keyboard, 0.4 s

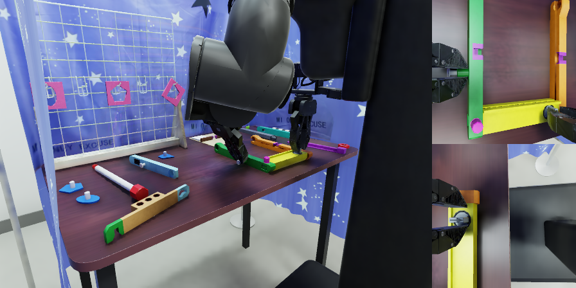R 271 232 780, 0 100 0, -80 0 -60, 29. L 79 255 738, 40 87 30, 60 0 -80, 15. Camera 281, 0 27 96, 100 1 0

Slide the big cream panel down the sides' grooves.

R> a1 r18 w2 L> x15
